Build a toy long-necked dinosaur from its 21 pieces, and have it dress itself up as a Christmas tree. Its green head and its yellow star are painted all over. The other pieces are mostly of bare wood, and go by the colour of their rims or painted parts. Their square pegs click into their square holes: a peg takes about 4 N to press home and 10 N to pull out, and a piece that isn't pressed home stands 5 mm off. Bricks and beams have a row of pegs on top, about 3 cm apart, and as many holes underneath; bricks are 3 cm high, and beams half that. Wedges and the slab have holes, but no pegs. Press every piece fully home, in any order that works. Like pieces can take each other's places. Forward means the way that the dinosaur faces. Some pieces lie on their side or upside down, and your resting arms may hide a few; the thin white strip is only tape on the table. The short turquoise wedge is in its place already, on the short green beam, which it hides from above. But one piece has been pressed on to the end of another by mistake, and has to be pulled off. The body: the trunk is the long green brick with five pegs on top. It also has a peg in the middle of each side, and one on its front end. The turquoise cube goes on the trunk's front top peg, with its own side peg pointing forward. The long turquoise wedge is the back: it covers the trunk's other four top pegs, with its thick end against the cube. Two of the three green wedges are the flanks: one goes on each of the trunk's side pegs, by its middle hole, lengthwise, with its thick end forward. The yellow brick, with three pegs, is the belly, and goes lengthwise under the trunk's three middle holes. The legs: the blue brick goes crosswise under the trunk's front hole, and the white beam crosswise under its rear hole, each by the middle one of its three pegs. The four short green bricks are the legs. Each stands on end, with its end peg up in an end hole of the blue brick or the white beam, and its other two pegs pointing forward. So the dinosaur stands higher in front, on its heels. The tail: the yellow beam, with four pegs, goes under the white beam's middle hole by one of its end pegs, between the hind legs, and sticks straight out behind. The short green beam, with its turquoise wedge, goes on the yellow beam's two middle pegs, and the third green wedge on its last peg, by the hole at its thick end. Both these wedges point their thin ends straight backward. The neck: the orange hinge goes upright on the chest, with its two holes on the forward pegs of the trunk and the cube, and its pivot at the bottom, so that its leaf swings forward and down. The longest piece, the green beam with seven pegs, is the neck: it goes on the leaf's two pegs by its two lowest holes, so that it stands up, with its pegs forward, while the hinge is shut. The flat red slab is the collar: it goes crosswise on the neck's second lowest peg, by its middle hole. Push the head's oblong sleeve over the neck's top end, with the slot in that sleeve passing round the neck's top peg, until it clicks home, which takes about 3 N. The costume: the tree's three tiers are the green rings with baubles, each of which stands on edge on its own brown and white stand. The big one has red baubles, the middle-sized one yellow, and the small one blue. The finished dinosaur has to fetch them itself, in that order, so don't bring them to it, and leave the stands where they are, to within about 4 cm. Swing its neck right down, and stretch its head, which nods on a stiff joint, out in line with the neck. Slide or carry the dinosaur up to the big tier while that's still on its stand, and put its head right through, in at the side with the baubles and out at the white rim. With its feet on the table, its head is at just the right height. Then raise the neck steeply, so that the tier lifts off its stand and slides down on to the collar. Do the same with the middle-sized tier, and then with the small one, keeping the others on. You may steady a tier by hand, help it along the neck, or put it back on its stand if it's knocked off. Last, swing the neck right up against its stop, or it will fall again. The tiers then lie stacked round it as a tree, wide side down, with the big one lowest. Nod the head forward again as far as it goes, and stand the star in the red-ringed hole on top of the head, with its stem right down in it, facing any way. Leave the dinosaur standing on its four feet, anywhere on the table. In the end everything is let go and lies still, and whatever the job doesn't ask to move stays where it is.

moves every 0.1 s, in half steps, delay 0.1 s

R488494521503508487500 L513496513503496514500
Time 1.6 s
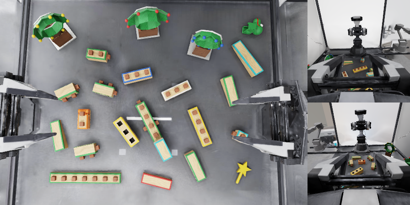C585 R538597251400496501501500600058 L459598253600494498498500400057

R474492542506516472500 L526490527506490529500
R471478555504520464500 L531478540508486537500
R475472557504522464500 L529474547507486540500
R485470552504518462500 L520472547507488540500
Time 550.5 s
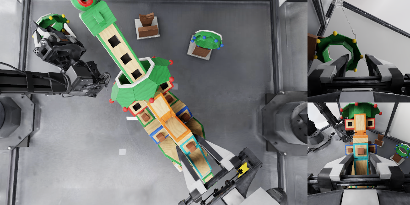C585 R516603243443536573579500562031 L426640316432494573475408469036

L500498500500500500494
hold
hold
hold
L500498500500500500510
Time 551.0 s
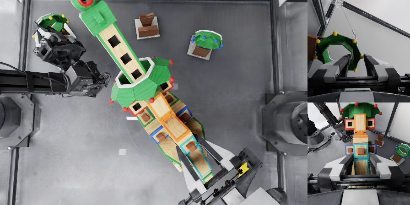C585 R516603243443536573579500562031 L426640316432494573475408469030

L500498500500500500510
L500498500500500500506
hold
hold
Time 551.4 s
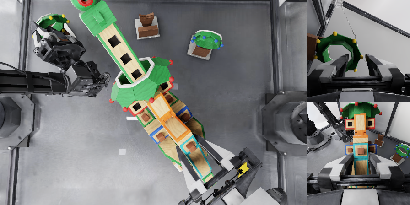C585 R516603243443536573579500562031 L426640316432494573475408469039

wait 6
L512502487
L521504475
L529500455
L537496443
L520484440502498489500
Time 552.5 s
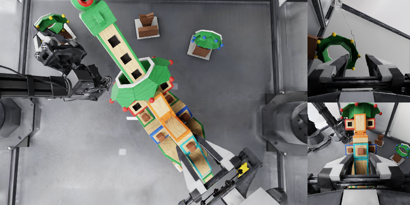C585 R516603243443536573579500562031 L428639311431493572476408469039

L505472446504492479500
L494472462506488464500
L489478476509486457500
L490486484511484455500
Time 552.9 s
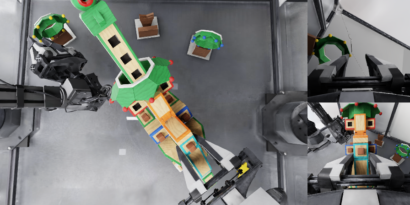C585 R516603243443536573579500562031 L427635304427500569467412465039

L490490490511482455500
L490492494511480455500
L491492496511480455500
L493492495511480457500
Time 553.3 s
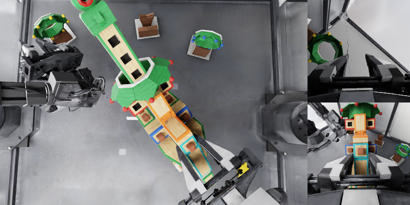C585 R516603243443536573579500562031 L423633302422515561451425455039

L495494495511480457500
L496494493511478457500
L499494494511478457500
L499492494513476456500
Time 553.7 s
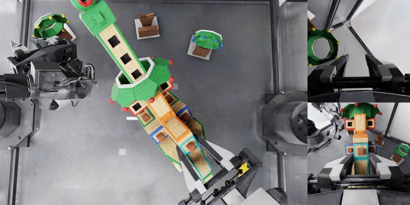C585 R516603243443536573579500562031 L419631301421532552440444443039

L501492494513478456500
L502492491513476456500
L505490493513476456500
L505490493511474457500
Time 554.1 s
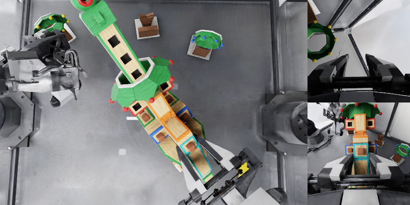C585 R516603243443536573579500562031 L417629299423547543438463431039

L507490492511474457500
L508488492513474458500
L510488492513474458500
L510486492511472459500
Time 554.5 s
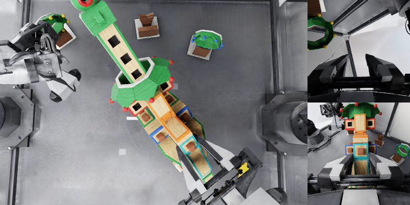C585 R516603243443536573579500562031 L415627297429561536443482420039

L513486493511472459500
L513484493511472459500
L515482493511472459500
L517480492511472459500
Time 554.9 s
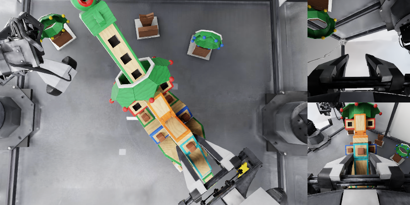C585 R516603243443536573579500562031 L414625295438572530454496411039

L517480492511470459500
L516480490510470461500
L519478492509470459500
L519476492509470459500
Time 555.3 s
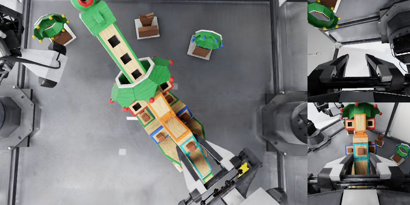C585 R516603243443536573579500562031 L414622292451584523473511404039

L521474491509470459500
L520472489508468461500
L521470491508468461500
R483524498490498492490 L521468491506468460500
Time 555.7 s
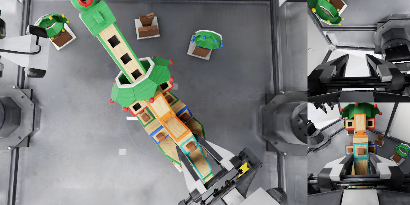C585 R516603243443536573579500562031 L414618289466592520494519402039

R467546497480498484490 L521466491506468460500
R452560496473500479490 L521464491506468460500
R450564497471502478490 L522464489504468460500
R447562493471500478490 L522462489504470460500
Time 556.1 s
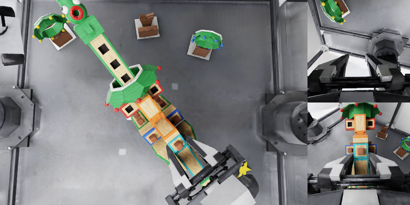C585 R509612243447552568578499562031 L414613286483597518517521404039

R447562491471500480490 L521460491504468460500
R449560491471500480490 L520458489501468459500
R449560491469500480490 L522456489501468459500
R449560491469500478490 L521468495500480473500
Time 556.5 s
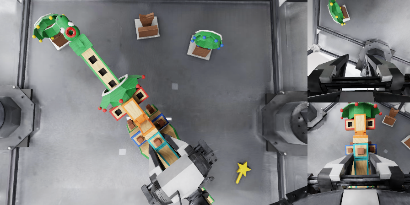C585 R502623242455566560578497562031 L414609283499598517536517408039

R449558491469502480490 L521482502501492485500
R449552493469502482490 L522490506501496494500
R450546495472500486490 L520492508501496494500
R459530499477500491490 L522492507
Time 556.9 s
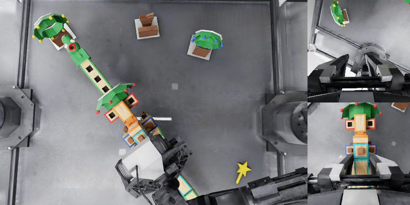C585 R492637242467581548578496562031 L414606281506598518542514410039

R465518499481500496490 L520494508
R472508502485500499490 L516494507
R472506504488500501490 L509496504
R473498510490500502490 L505498503
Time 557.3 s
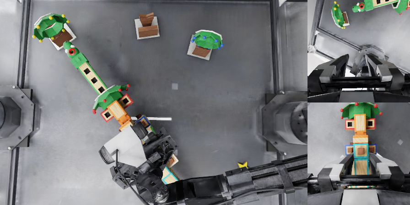C585 R488642244471585543578496562031 L417606282507598518543513411039

R474496514492500502490
R474490514493500504490
R478488513493500506490
R480488511493500506490
